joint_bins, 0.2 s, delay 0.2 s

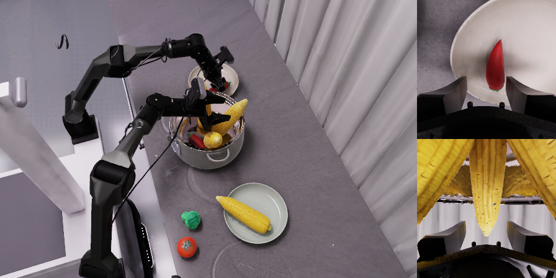R joints 53 125 -110 -74 57 89, 477 34 179, 94 -11 -31, 11 99 -2, 66. L joints -7 131 -124 2 68 -13, 536 240 59, 36 0 -93, -8 100 -3, 53. Camera 216 -600 1073, 17 51 -84, 95 -32 0

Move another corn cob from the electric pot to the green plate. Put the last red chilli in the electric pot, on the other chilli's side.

128 128 128 127 128 129 197 128 129 127 127 129 129 159
